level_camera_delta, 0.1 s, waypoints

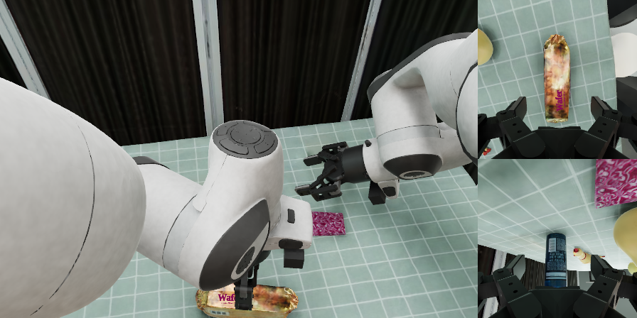R 130 684 563, -77 58 26, -32 0 -95, 79. L 0 623 297, 0 100 0, -9 0 -100, 80. Camera 755, -2 74 67, 100 2 0

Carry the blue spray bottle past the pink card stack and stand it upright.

R494502506500501501501 L500500500500500500499
